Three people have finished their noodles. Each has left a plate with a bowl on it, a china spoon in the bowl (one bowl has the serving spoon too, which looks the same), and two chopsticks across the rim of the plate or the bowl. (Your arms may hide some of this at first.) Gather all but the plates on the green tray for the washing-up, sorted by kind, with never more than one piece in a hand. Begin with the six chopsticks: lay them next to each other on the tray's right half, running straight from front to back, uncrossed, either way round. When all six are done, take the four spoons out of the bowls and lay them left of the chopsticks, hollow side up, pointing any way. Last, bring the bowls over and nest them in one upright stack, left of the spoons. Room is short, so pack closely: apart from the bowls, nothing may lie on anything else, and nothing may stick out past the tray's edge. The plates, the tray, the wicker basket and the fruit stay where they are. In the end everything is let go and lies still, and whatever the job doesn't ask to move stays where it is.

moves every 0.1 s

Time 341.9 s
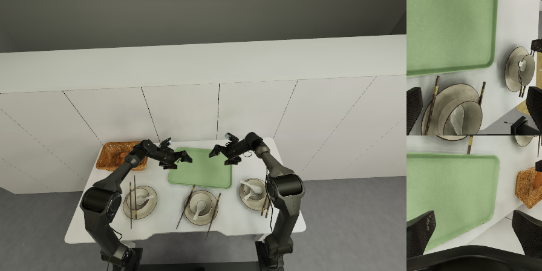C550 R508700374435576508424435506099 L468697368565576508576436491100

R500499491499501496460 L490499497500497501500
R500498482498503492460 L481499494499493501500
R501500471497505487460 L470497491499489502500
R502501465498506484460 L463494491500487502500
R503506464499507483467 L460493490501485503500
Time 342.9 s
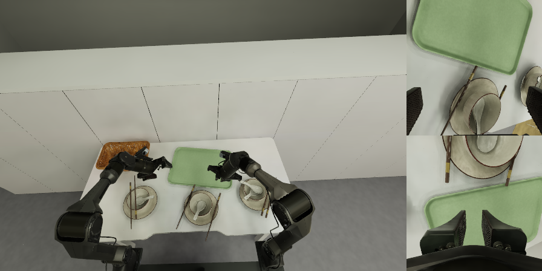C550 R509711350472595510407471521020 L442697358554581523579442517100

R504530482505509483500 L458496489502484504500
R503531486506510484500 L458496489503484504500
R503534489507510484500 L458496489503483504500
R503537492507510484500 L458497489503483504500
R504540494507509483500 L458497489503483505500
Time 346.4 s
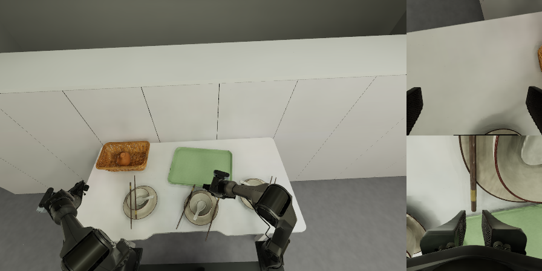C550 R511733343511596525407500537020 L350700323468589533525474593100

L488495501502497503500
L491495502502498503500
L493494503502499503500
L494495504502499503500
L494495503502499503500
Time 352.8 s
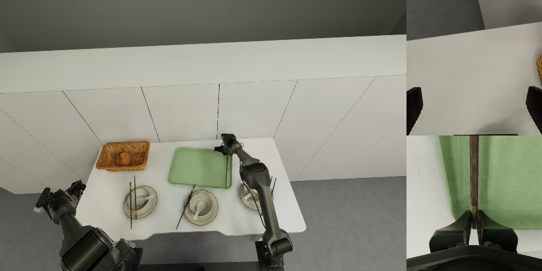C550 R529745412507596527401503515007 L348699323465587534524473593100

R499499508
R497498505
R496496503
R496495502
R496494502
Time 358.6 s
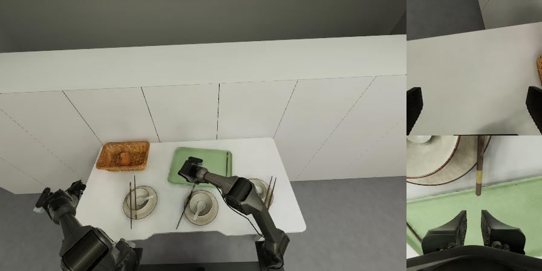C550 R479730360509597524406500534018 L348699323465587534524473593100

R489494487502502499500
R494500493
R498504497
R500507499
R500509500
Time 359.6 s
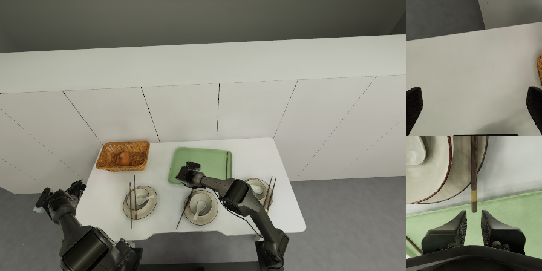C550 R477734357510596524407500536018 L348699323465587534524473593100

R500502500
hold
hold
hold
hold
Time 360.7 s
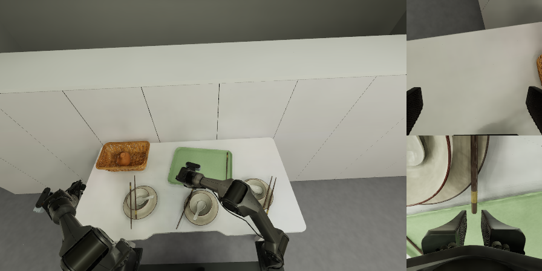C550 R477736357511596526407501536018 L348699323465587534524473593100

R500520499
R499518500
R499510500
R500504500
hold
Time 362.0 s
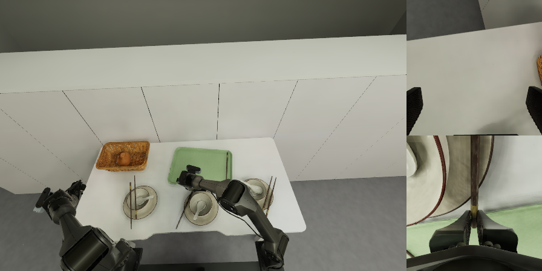C550 R477742356511596526407501537008 L348699323465587534524473593100

R499499500500500500493
R499499501500500500493
R500490500
R499480500
R499467500
R500458500
R502455502
R505456504
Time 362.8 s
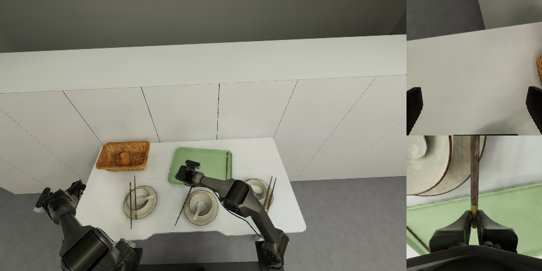C550 R477729358511595528407500536007 L348699323465587534524473593100

R513465512499498500493
R521473520
R527482527499497500493
R529486530
R528489531500497501493
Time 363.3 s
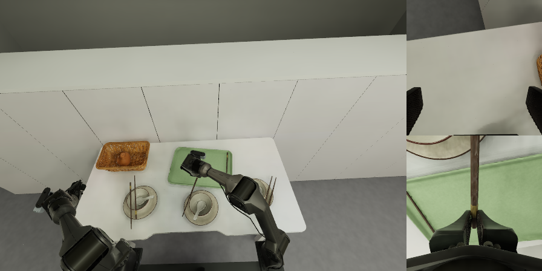C550 R485722367512595527406502533007 L348699323465587534524473593100

R526490531500497501493
R525492532500496501493
R525493532500496502493
R525497533500496502494
R524500533500496502493
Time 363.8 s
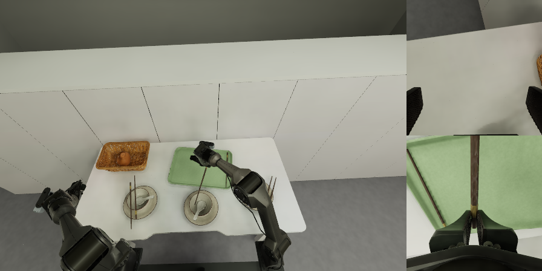C550 R497719380511595528404502529007 L348699323465587534524473593100

R524503533500496502493
R524506532500496501493
R524508532500496501493
R524509533500496501493
R523510533500496501493
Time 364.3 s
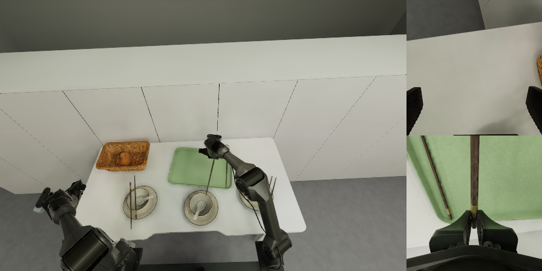C550 R508722393510596528403503524007 L348699323465587534524473593100

R523512532500496502493
R523514531500496502493
R522517531500496502493
R521520530501497501493
R520522529501497501493
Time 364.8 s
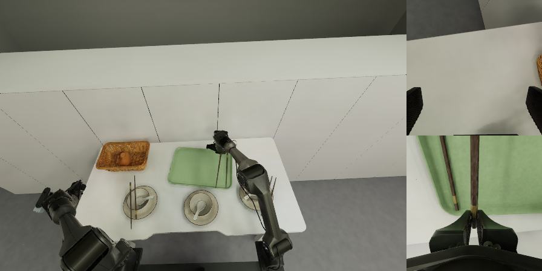C550 R518729405508596528402503520007 L348699323465587534524473593100

R512515519501497502493
R510515516500497502493
R508515515501498502493
R507517516501498502493
R505513512
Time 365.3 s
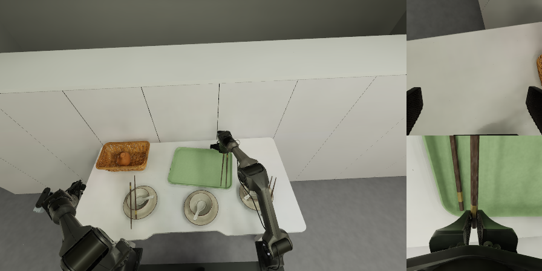C550 R523737411507596528401503517007 L348699323465587534524473593100

R503511509
R502510508
R501509507501499502493
R502509507
R502508506
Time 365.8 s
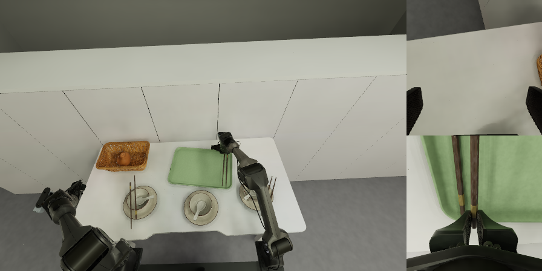C550 R524741412507596528401503515007 L348699323465587534524473593100

R501508506501499502493
R501508506
R501508506
R501505505
R500502504
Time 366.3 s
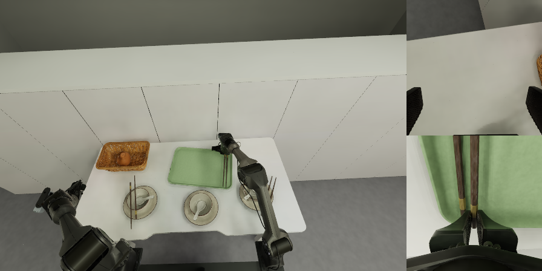C550 R525744413507596528401503514007 L348699323465587534524473593100

R499499504
R499499504
R499499504
R499499503
R500499502
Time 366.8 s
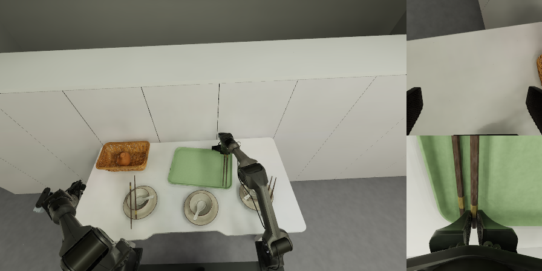C550 R525744414506596528401502514007 L348699323465587534524473593100

hold
hold
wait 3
R500505500
R501509500500499500494
R502511500
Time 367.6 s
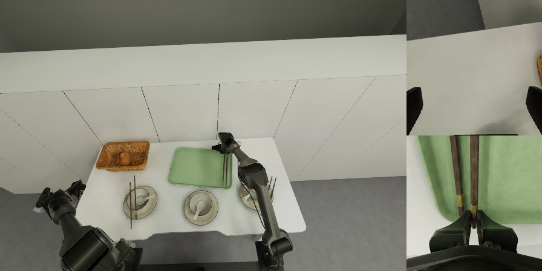C550 R525744415505595530401500514007 L348699323465587534524473593100

R502512499
R502509498
R501506497
R501504497
R501504497
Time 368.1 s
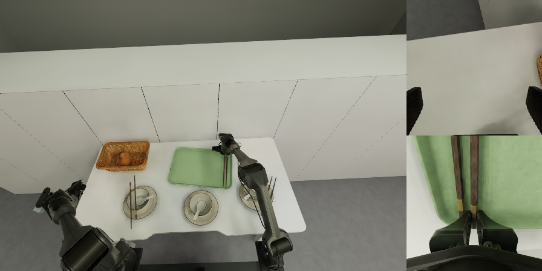C550 R525746415504595530401500514007 L348699323465587534524473593100

R501503498
R501502498
R500501499499500500514
R500501499499500500506
hold
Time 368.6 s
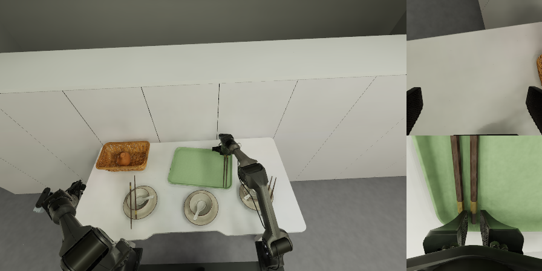C550 R525747414504596529401500514015 L348699323465587534524473593100

hold
hold
hold
hold
R500489500
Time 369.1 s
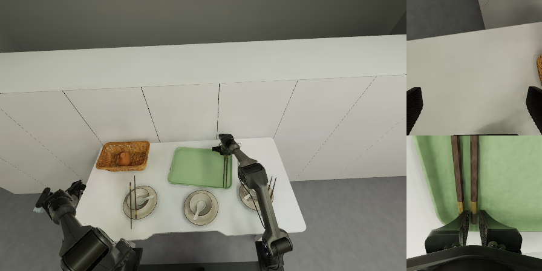C550 R525747414505596528401501514014 L348699323465587534524473593100

R500479500
R504473490499501500500
R508469481499502501500
R512471472499503501500
R515476466498504501500
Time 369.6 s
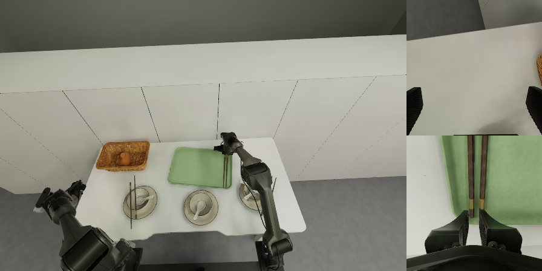C550 R528738407505597525401502515014 L348699323465587534524473593100

R516481464498504502500
R516483464499505502500
R515483464499505502500
R515483464499505502500
R515484464499505502500
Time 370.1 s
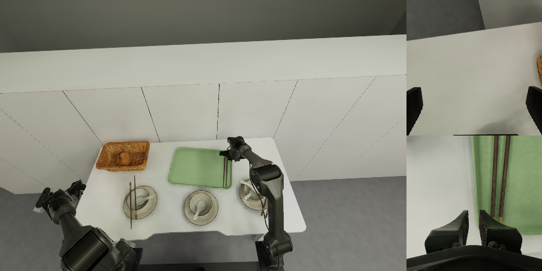C550 R536732391506598519402502520013 L348699323465587534524473593100

R516485463499505502500
R516486463499505502507
R516486463499505502507
R516487463499505502500
R516487462499506502500
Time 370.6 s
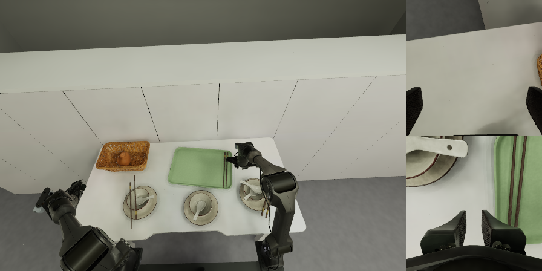C550 R543726375505599515403501525019 L348699323465587534524473593100

R516488462499505502494
R516488461498505501494
R516489461498505501500
R516489460497505501500
R517490458497505501500
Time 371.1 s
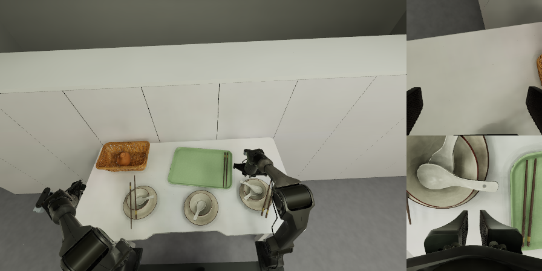C550 R550721360505599512405500532015 L348699323465587534524473593100

R517490457497505501500
R517491457496504501500
R517491457496504501500
R517491457496504501500
R516492457496504501500
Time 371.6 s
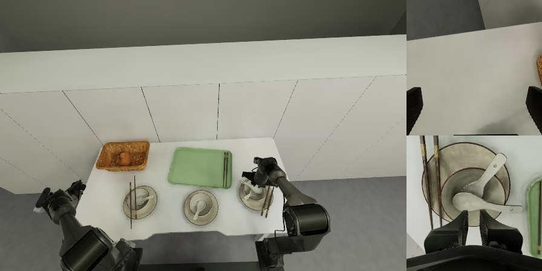C550 R557717344504600508408501538015 L348699323465587534524473593100

R516493457496504501500
R516493456496503501500
R517494456496503501500
R517494455496503501500
R516498455496504501500
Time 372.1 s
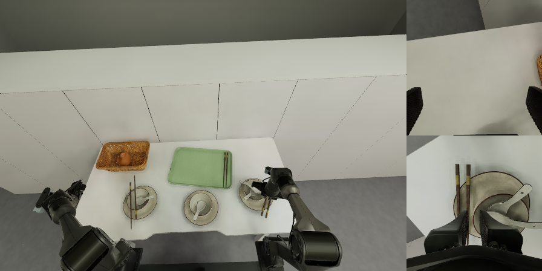C550 R565713327503600503410501543014 L348699323465587534524473593100

R516500456496504502500
R510517470497502501500
R504531483
R500539494
R500537500
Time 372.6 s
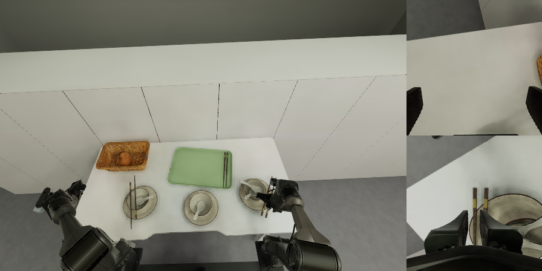C550 R568721317502600499411502546014 L348699323465587534524473593100

R500532501
R500521501
R500517500
R500516499
R500517498
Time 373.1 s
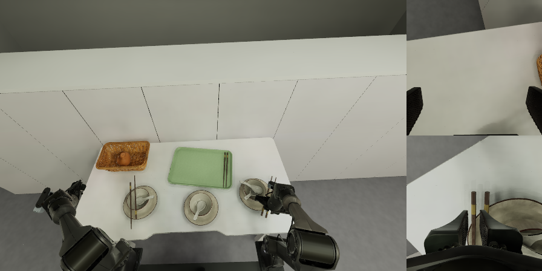C550 R568729318502600500411502545014 L348699323465587534524473593100

R500515498
R500513498
R500512498
R500513498
R500513497
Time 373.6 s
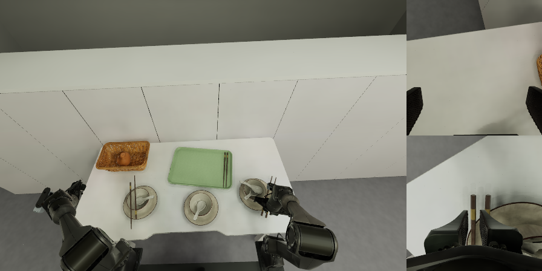C550 R568733318502600500411501545014 L348699323465587534524473593100

R500510497
R500506497
R500504497
R500504497
R500504497
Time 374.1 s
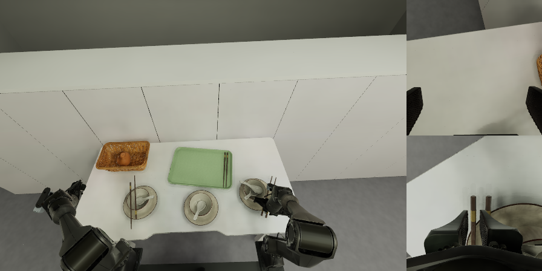C550 R568735318502600501411501546014 L348699323465587534524473593100

R499504497
R499503497
R500502498
hold
hold
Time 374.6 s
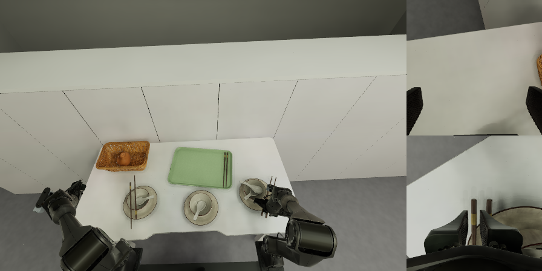C550 R568736317502600500411501546014 L348699323465587534524473593100

hold
R500509500
R499518499499500501500
R499519499
R500516501
R500509501
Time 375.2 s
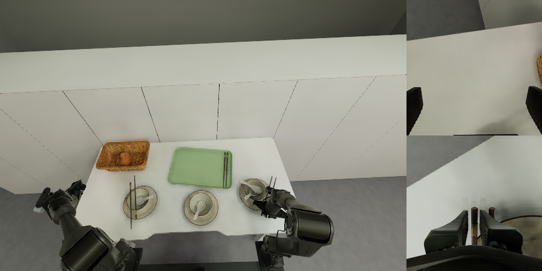C550 R568742317501600499411502546014 L348699323465587534524473593100

R500504501
hold
hold
hold
hold
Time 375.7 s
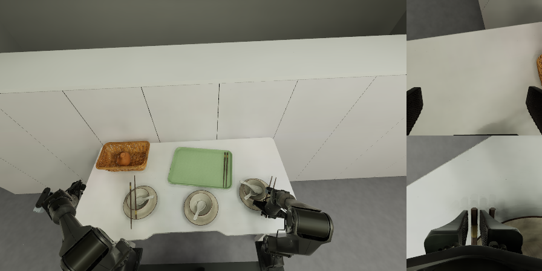C550 R568742317501600499411501545014 L348699323465587534524473593100

hold
hold
R500500500500500500486
R500500500500500500486
R500500500500500500493
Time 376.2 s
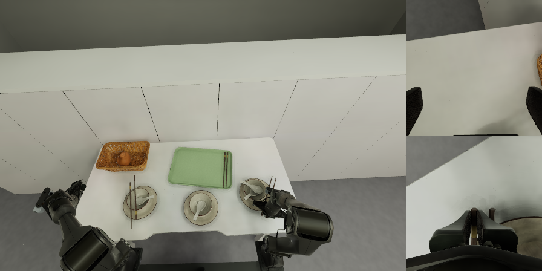C550 R568742317501600499411501545008 L348699323465587534524473593100

R500500500500500500493
R500500500500500500493
R500490500
R500480501
R500467501
R501459502
R500455501
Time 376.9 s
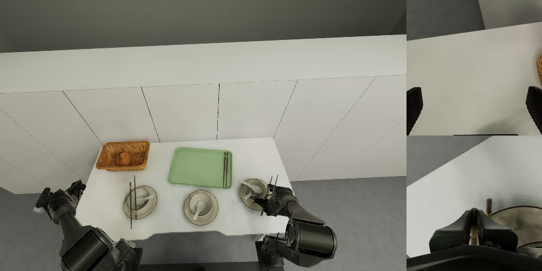C550 R568733317501600499411501546008 L348699323465587534524473593100

R500454501
R496457503
R492460506500499499493
R482473515501497499493
R474483522501496499493
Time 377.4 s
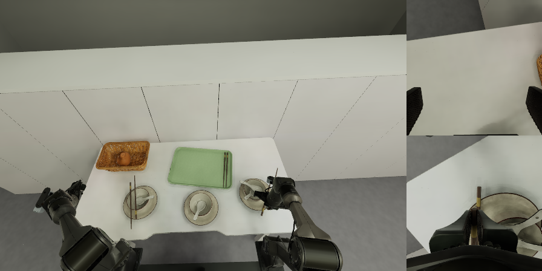C550 R564719320501600499410501543007 L348699323465587534524473593100

R470491526501496499493
R469495527500496499493
R469497529500496498493
R469499530501496498493
R470500530501496498493
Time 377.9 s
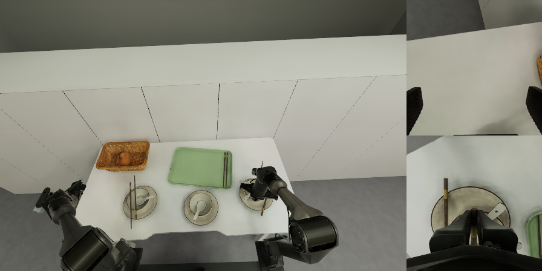C550 R551719330501600497407502537007 L348699323465587534524473593100

R470501531502496498493
R470502531502495498493
R469503531502495498493
R469505531502495498493
R470506531502495498493
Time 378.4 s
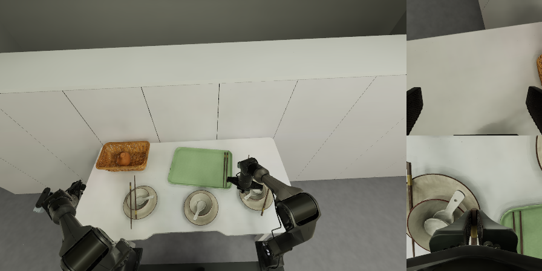C550 R538722341503600496405504531007 L348699323465587534524473593100

R470507531503495498493
R470509531503495498493
R470511530503494498493
R471513529502494498493
R472516528502494498493
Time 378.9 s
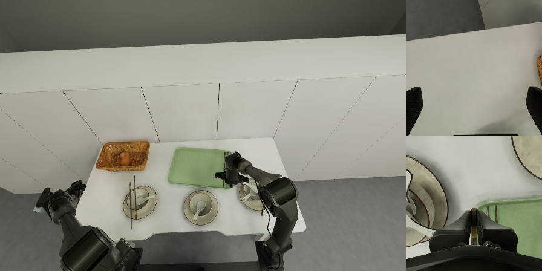C550 R525728352505600496403506523007 L348699323465587534524473593100

R473518527502495498493
R482511519503497499493
R485512516503497499494
R487513515503497499493
R486514515502496499493
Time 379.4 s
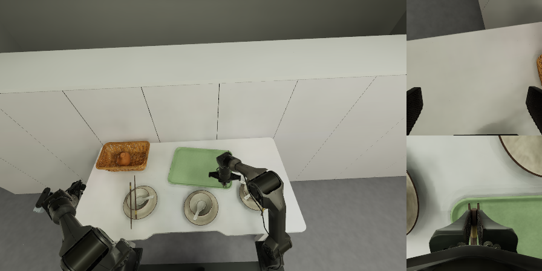C550 R518737358507600496402507519007 L348699323465587534524473593100

R490508512502497499493
R493506510503497499493
R494506509503497499493
R494507508503497499493
R494506508503498499493
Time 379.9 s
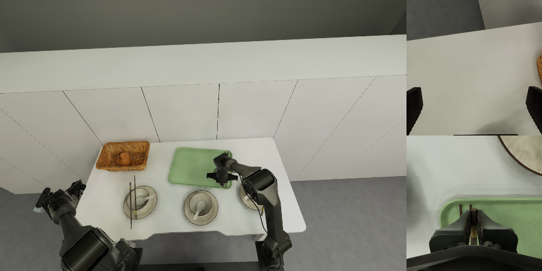C550 R516742360508600497402508517007 L348699323465587534524473593100

R495504507503498500494
R495503508503498500493
R495503508502498500493
R495503507502498499493
R496500506502498499493
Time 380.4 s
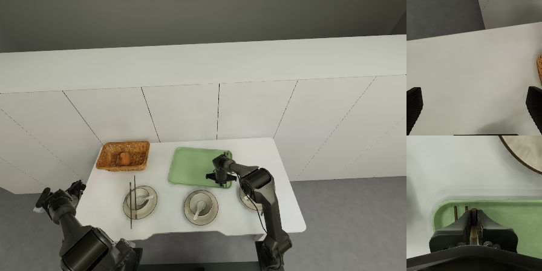C550 R515745360508600496402508516007 L348699323465587534524473593100

R497498505503498500493
R497496506503498500493
R497496505503498500494
R498496504
R498495504
